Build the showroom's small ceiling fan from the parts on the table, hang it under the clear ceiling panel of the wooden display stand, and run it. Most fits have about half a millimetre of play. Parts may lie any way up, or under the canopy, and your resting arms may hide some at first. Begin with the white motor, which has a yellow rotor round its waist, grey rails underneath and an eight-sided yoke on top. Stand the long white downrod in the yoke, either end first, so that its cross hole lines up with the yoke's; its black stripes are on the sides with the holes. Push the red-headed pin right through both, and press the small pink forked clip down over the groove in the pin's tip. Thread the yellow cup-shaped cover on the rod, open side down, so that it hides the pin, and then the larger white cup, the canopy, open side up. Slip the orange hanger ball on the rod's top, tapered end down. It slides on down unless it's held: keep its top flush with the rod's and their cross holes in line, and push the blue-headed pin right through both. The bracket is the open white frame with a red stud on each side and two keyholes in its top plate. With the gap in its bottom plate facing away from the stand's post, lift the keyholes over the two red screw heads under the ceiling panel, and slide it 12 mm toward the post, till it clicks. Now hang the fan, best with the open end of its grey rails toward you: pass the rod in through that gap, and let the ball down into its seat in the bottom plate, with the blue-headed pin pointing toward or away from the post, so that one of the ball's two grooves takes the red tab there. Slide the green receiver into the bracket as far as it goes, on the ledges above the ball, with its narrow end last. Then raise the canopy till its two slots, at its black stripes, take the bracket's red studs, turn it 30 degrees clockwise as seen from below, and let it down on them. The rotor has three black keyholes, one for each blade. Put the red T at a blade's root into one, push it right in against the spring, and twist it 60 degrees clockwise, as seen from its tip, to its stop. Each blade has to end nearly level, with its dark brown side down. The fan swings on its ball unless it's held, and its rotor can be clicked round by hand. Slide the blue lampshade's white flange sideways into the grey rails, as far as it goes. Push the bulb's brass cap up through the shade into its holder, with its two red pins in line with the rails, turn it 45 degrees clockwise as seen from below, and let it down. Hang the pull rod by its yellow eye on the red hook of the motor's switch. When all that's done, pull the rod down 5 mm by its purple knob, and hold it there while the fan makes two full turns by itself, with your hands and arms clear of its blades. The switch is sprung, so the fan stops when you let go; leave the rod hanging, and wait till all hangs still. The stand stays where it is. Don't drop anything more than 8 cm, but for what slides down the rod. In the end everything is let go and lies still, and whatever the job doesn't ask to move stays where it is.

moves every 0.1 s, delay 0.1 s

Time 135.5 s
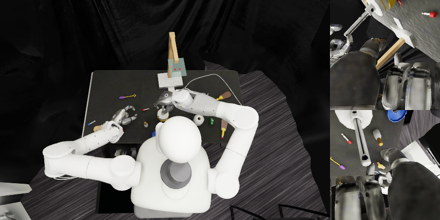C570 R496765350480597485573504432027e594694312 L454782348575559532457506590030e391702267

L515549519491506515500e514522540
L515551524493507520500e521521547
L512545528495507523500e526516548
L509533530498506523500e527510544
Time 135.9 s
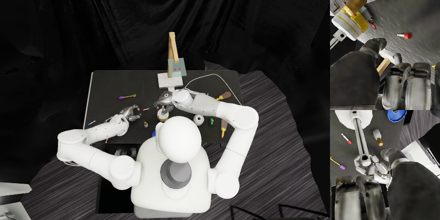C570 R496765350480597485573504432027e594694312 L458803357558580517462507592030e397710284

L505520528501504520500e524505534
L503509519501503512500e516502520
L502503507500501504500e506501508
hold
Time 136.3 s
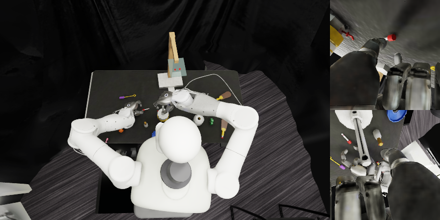C570 R496765350480597485573504432027e594694312 L459811366538591514467500594030e405712297

hold
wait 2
L503505500
L506511500
L506512499
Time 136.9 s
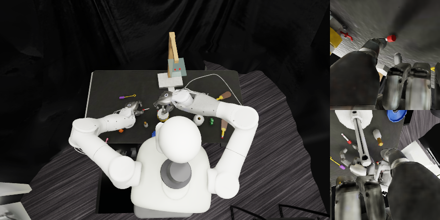C570 R496765350480597485573504432027e594694312 L460812367538591514466500594030e406713298

L504508499
L504507500
L504509500
L503506500
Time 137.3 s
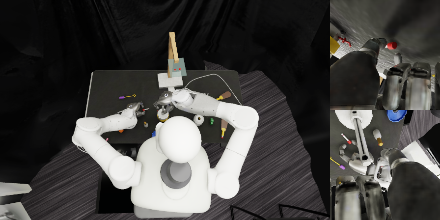C570 R496765350480597485573504432027e594694312 L462816367538592514467500594030e408716300

L502503500500500500494
L502502500500500500494
L502502500500500500489e504498505
L501503500500500500491e505497506
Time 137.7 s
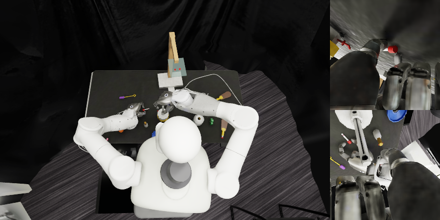C570 R496765350480597485573504432027e594694312 L463818366538592514467500594024e409717301

L500501501500500500482
L500500501500500500486
L500500500500500500494
L500500500500500500494
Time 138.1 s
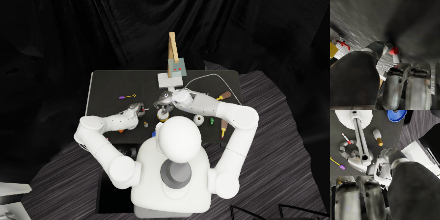C570 R496765350480597485573504432027e594694312 L463818367538592514467500594010e410716302

L500500500500500500494
L500494500
L500488500
L499486501
L499486501
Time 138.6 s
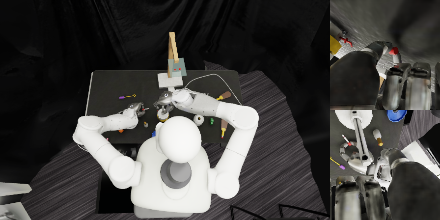C570 R496765350480597485573504432027e594694312 L463815367538591514467500594010e409714301

L499486500
L499488500
L499494501
hold
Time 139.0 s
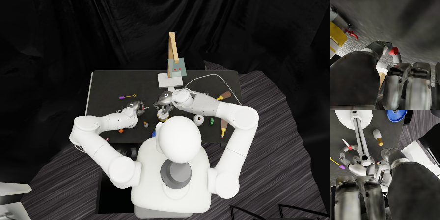C570 R496765350480597485573504432027e594694312 L463810367538591514467500594010e407711300

hold
hold
R482499508503500502500e488504506
R439494521510501509500e462515517
R408487522514502515500e445524520
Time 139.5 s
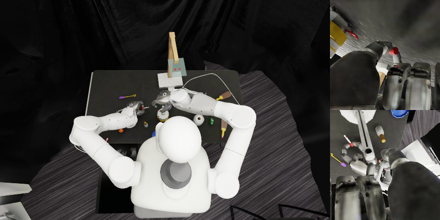C570 R489764354476596489572510431027e589695313 L463810367538592514467500594010e407711300

R424488510509501513500e454521513
R467495502503500506500e480509504
R494499500
hold
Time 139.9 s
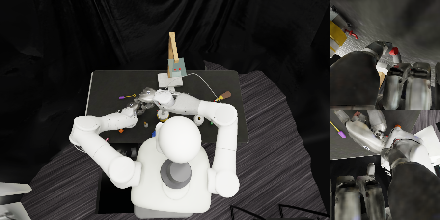C570 R465760357462593500568528432027e575702318 L463810367538592514467500594010e407711300

hold
hold
R518513522505506498500e506504499
R561540564514519492500e519512498
R595554583520527488500e527517495
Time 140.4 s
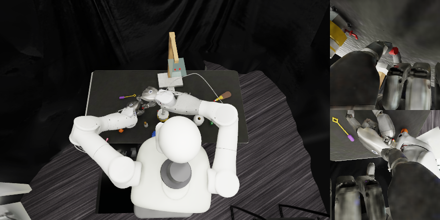C570 R473766366466593510563531429027e577703318 L463810367538592514467500594010e407711300

R581541558516520490500e523514495
R534516521506508496500e510506498
R505502503
hold
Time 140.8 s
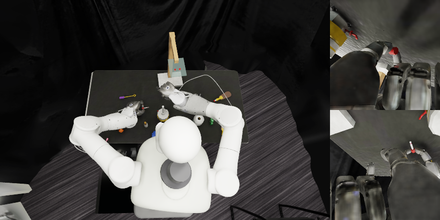C570 R497779386481592533549538422027e584708316 L463810367538592514467500594010e407710299

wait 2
L503473513505501497494e494491495
L510420534515502491494e484475485
L511410535517502490494e484474483
L504457516508501496494e493488491
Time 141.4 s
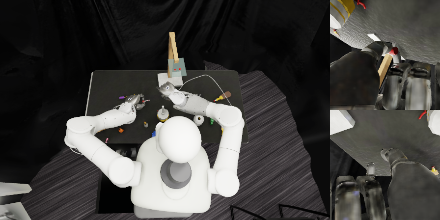C570 R497779386480592533549538422027e584708316 L466789375545586525468489594010e403705296

L500494502
hold
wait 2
L521513475496507500494e503501503
L554533424487520501494e507500510
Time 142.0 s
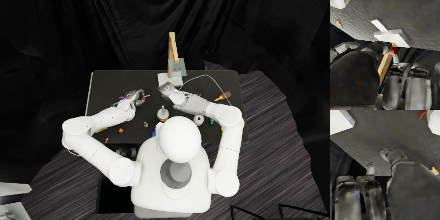C570 R497779386480592533549538422027e584708316 L468784375547584526470487595010e402703295

L555532414486522501494e508500511
L524512459494510500494e504500505
L504501494
hold
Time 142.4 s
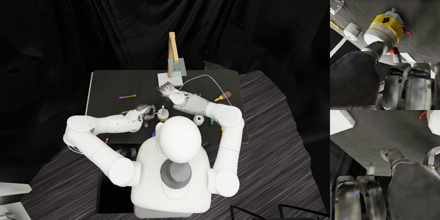C570 R497779386480592533549538422027e584708316 L484793352550586504491501600010e404703298

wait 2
L502500500499498500494
L504500500499497500494
L503499499
L502500499500499500494
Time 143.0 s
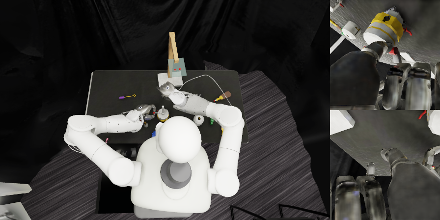C570 R497779386480592533549538422027e584708316 L485793352550586505489501599010e405703298

L503500500499498500494
L504500500
L503500500e505496506
L503500499e506495507
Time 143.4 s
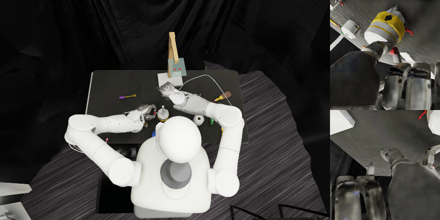C570 R497779386480592533549538422027e584708316 L486793352550586505487502599010e406703299

L504499500
L504500500
L503500500
L503500500
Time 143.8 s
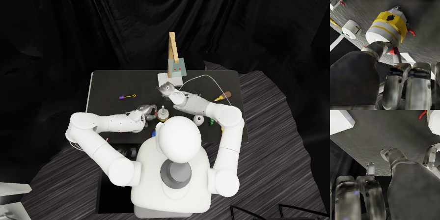C570 R497779386480592533549538422027e584708316 L488793352550586505487502599010e407702301

L503500500
L503500500e506495506
L503500500e507494507
L503499500
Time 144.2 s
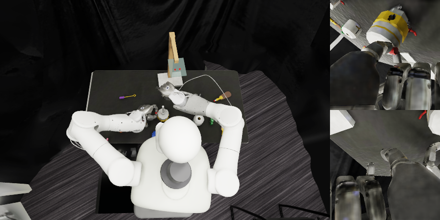C570 R497779386480592533549538422027e584708316 L489793352550586505487502599010e409701303

hold
hold
hold
R500500500500500501540
R501500499500500501540
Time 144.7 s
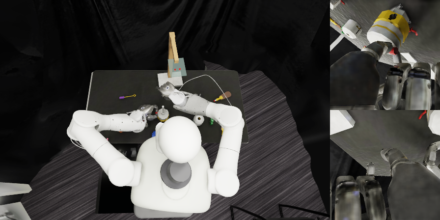C570 R497779386480592533549538422038e584708316 L489793352550586505487502599010e409701304

R501501499499500500540
R500500500500500500528
R500500500500500500514
hold
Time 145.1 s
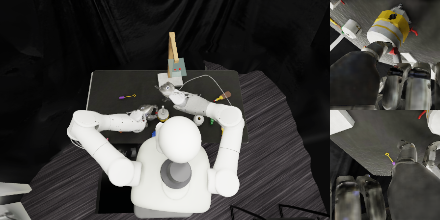C570 R497779386480592533549538422090e584708316 L489793352550586505487502599010e409701304

hold
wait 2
R505503494498499502500e507501498
R517510481492499507500e524504492
R530514466487500514500e542508483
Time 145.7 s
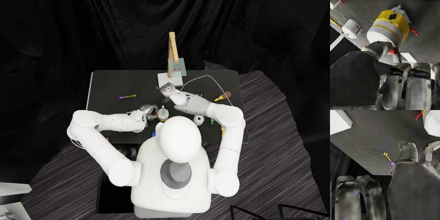C570 R499780383477593529548537421091e588709315 L489793352550586505487502599010e409701304

R536511456485501519500e553510475
R535503454486502520500e552510469
R527497461489502518500e542508470
R516496476494502511500e525505480
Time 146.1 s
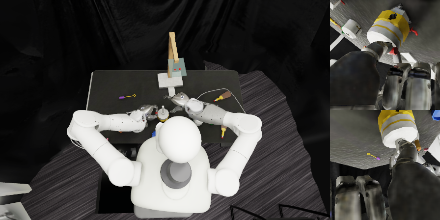C570 R513783365452587509539531413091e607712306 L489793352550586505487502599010e409701304

R506498492498501504500e509502492
hold
hold
hold
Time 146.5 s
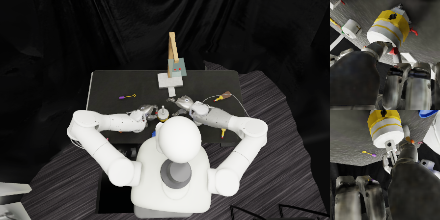C570 R516783361446584506536530411091e612715302 L489793352550586505487502599010e409701304

hold
R493505496495505505500e498508500
R479518488482517515500e494525501
R473531480472525519500e490537501
R481528481477520513500e492530499
R492512491490508505500e497513499
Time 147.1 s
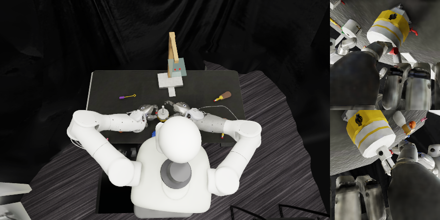C570 R508792355432573500507506400091e610723302 L489793352550586505487502599009e409701304

R499502499
hold
hold
hold
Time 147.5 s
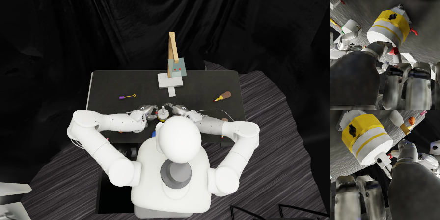C570 R507793354430571499503501400091e609726302 L489793352550586505487502599009e409701304

R498504500
R497506500
R496506500
R497505500
R497504500
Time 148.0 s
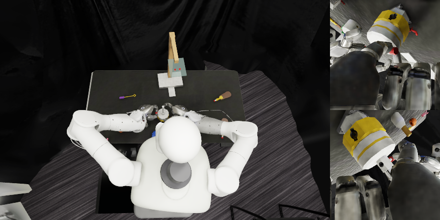C570 R506796354430571499503501400091e608728302 L489793352550586505487502599009e409701304

R497504500
R498504500
R499504500
R498503500
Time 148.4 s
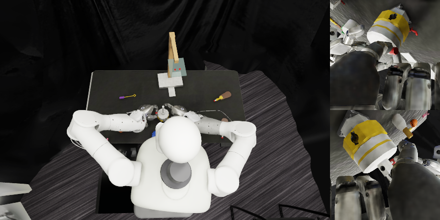C570 R505798354430571499503501400091e607729303 L489793352550586505487502599009e409701304

R498503500
R498504500
R498504500
R498503500
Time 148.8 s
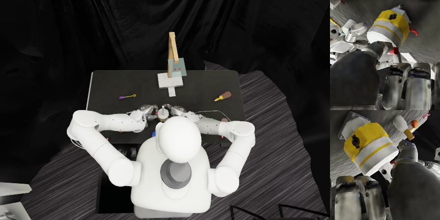C570 R505799354430571499503501400091e606730303 L489793352550586505487502599009e409701304

R498503500
R499502500
R499501500501500500496
R498502500
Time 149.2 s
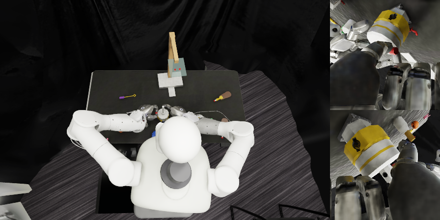C570 R504800353430571499503501400091e605730303 L489793352550586505487502599009e409701304

R499503500500500500491
R499502500500500500492
R499501500500500500460
R500500500500500500460
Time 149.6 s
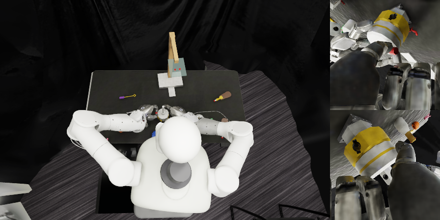C570 R503801353430571499503501400079e605731304 L489793352550586505487502599009e409701304

R500500500500500500460
R500500501500500500460
R500500501500500500460
hold
